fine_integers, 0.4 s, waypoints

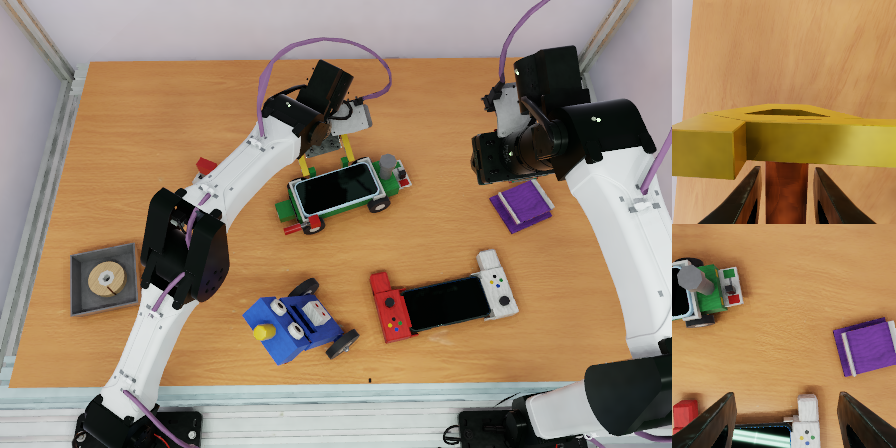R 372 -243 242, 41 7 -91, 16 -99 0, 52. L 551 20 82, 59 -6 -81, -78 -28 -55, 27. Camera 0 -3 863, 40 -1 -92, -1 -100 1
37216,-24306,24243,-30216,-2477,-6593,5223,55070,1974,8160,-21486,16479,-7549,2709

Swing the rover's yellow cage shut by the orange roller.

37187,-24307,24221,-30218,-2480,-6588,5158,53721,1375,11195,-21335,16427,-7573,300
